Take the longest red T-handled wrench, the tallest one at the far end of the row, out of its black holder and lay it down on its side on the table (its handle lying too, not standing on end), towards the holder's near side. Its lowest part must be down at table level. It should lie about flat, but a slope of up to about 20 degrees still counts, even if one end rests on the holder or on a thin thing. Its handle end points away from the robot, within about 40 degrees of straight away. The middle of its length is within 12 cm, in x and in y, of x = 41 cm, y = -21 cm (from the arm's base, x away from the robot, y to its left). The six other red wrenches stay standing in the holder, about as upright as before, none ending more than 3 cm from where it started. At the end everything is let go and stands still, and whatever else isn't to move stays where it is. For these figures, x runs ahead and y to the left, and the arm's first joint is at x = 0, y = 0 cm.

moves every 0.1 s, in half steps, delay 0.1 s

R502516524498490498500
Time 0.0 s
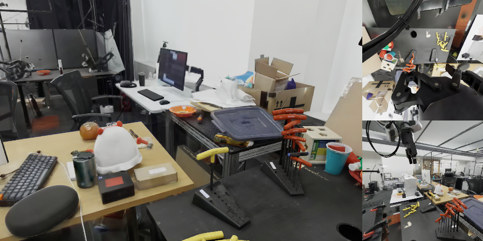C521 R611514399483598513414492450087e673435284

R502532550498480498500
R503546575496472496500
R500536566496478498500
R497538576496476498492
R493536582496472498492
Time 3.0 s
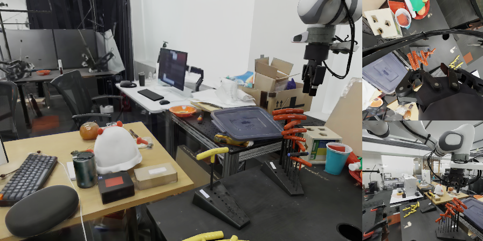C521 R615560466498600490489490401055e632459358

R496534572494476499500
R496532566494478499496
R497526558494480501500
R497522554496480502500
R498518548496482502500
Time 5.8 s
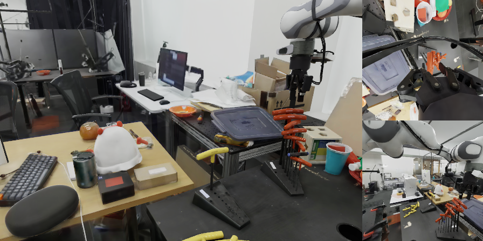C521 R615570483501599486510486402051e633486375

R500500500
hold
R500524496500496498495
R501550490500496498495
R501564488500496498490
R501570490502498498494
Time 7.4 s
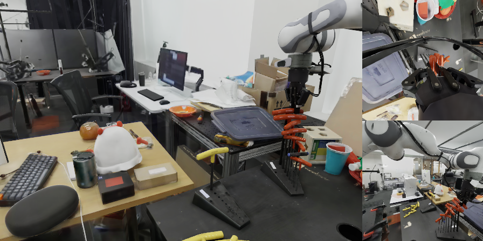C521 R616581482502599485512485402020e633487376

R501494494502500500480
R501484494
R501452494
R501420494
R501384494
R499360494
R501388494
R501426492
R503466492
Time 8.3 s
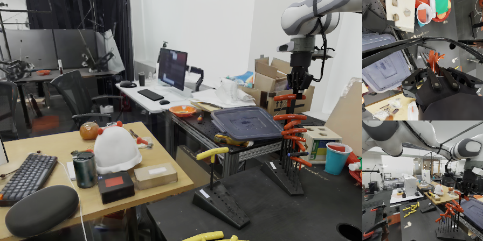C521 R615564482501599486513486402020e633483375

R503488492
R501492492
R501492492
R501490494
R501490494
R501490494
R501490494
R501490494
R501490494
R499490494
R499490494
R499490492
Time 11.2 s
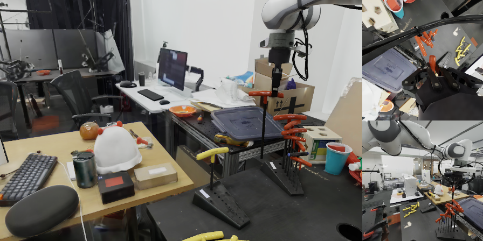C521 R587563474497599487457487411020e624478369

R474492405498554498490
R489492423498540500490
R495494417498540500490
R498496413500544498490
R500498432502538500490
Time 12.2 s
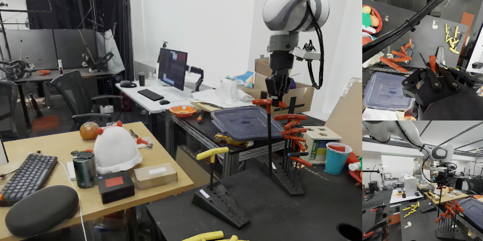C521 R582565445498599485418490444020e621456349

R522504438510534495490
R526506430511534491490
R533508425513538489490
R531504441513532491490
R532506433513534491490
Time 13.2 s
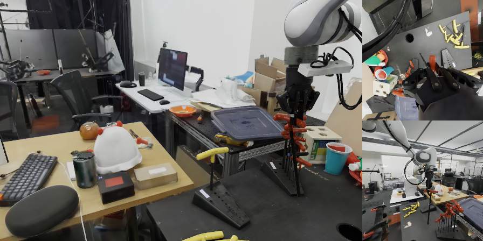C521 R590571420509599492402508481020e626443333

R528506438513534493490
R530506432515540491490
R527504450513532493490
R525508444511536493490
R525512444511540493490
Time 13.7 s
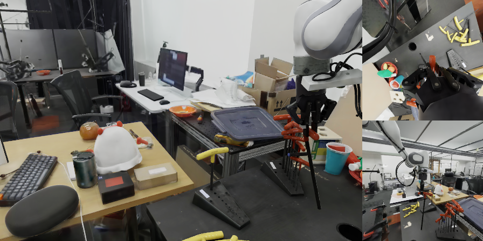C521 R595574406517598494402517504020e630439327

R529520446511546491490
R527526448509550491490
R524532460507552491490
R521536470505552490490
R517544485505550492490
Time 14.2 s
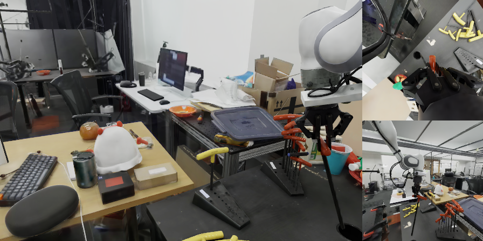C521 R599580396522597490408524530020e630439325

R512554497503548494490
R492554519504538496490
R476548540504530498490
R458546565508524505490
R443548581511522509490
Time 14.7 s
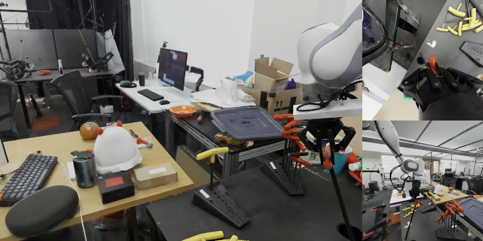C521 R597588395521597485417526550020e623443329

R438556589515520515490
R438566593518518520490
R451562580516514520490
R459568579518512520490
R463572579520512522490
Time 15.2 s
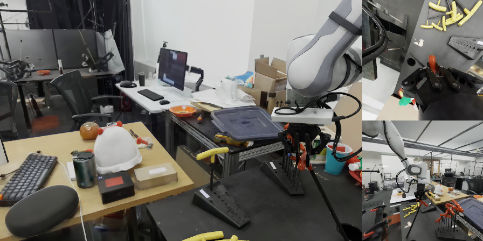C521 R587597406509599492421512560022e615449335

R467570575518510522490
R471578576517510518490
R475584578517510516490
R477584576515510515490
R479592576513510511490
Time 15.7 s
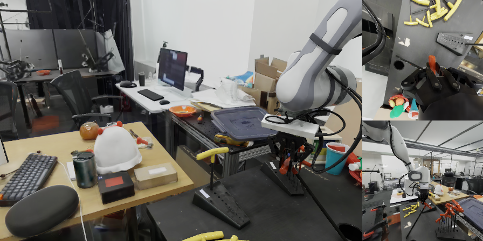C521 R580607415498600500424499565024e611457342

R481596575511510509490
R484594573511510509490
R486600569509508507490
R488606567510508505490
R490602563508506505490
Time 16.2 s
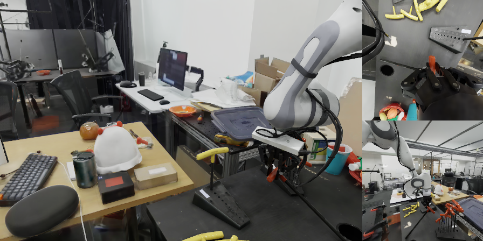C521 R576621423494600504428493569025e607469351

R491606559508506503490
R493608554506504503490
R494602550506504503490
R496594546506504503490
R498584540508504503490
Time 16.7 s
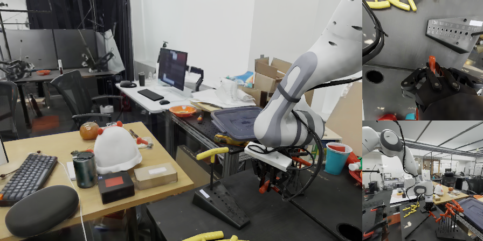C521 R574638428494600504430493571025e604483358

R499572538508502503490
R501560534508502503490
R501550532508502503490
R503536532508502503490
R505532531508502503490
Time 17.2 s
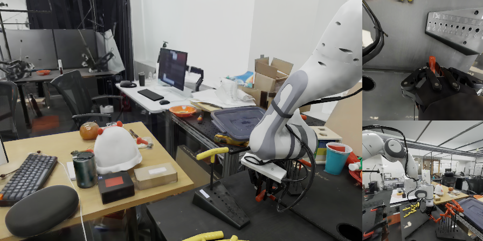C521 R573645429494600504430493571025e603491361

R505530529506502503490
R507530529506502503490
R508532527506502503490
R508530527506502503490
R508526525508502503490
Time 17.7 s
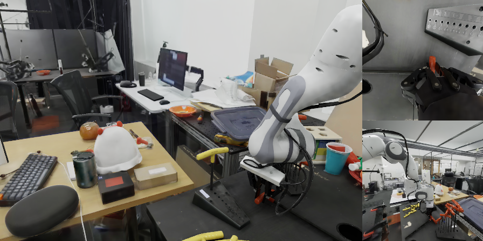C521 R573648430494600504430492571025e603493362

R508524525506502503490
R508522523506502503529
R510522523506502503529
R510520521506502501529
R510520519506502501521
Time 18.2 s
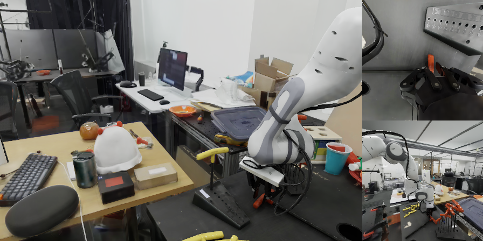C521 R572648430493600505430492571045e603494362

R513520517504502500513
R513520515
R513520515
R515520515
R515520515
R515520515
R515520515
R515520515
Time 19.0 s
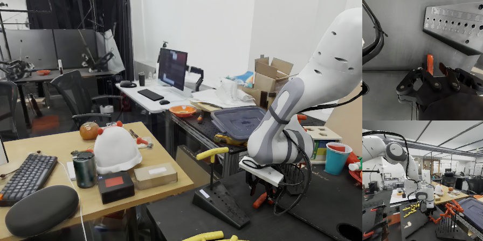C521 R572649431493600505431491571054e603495362

R513518513
R511512511
R505506508
R501500506
R500498504
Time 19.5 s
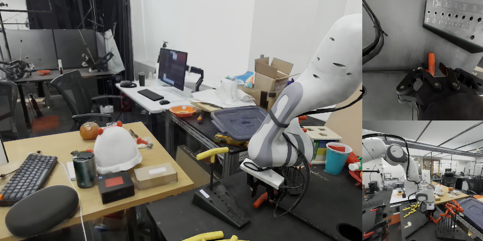C521 R574651432493600506431491572054e603497363

R502498504
hold
hold
hold
hold
hold
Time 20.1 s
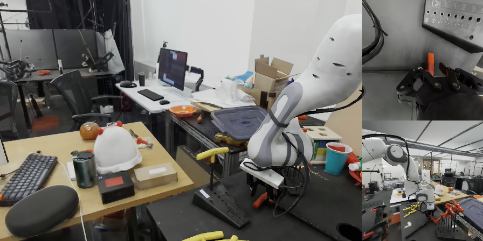C521 R573651432493600507431490571054e603497363

hold
R502472500
R502446498
R503408492
R508376483
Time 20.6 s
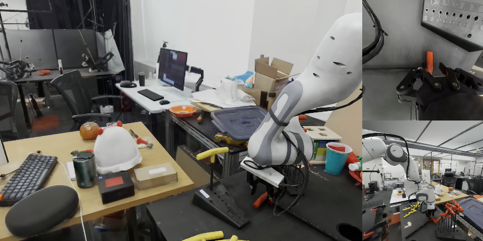C521 R573646436492599509431488571054e603492361

R513354469
R518344455494498497500
R523342448492500497500
R525344442492500497500
R527346440490500497500
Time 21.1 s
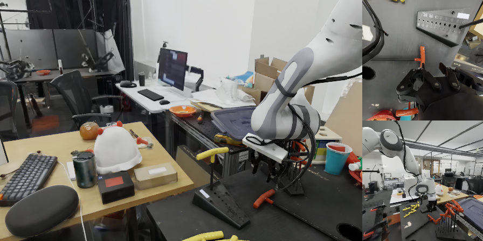C521 R574621436492599511430486570054e606475354

R529350440490500497500
R527390444490502497500
R523432450492502497500
R520470454492504495500
R518490459492504495500
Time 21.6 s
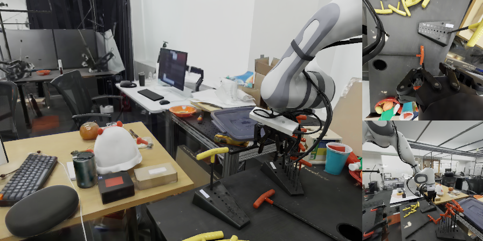C521 R575605433490599510430486570054e609463348

R515496465492504495500
R513494471494504495500
R510490473494504495500
R508490475494504495500
R508490475494502495500
R508490475494502495500
R508490475494504495500
R508490475494504495500
R510490477494504495500
R510490477494504495500
R510490477494504495500
R508490475494504495500
R508490475494502497500
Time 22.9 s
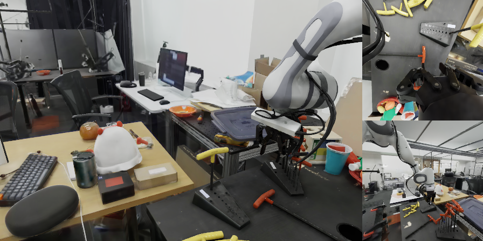C521 R576606432491599510430487570054e610462347

R508490475494502497500
R508490475494502497500
R508490475494502497500
R508490475494502497500
R508490477494504497500
R506488482
R503490490
R501494494
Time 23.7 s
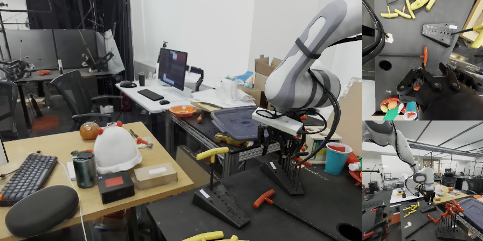C521 R577605429492599507430489571054e611460346

R500498496
hold
hold
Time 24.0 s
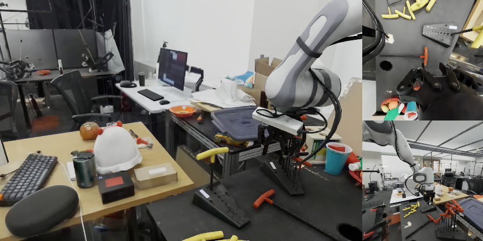C521 R577605429492599507430490571054e611460346

done
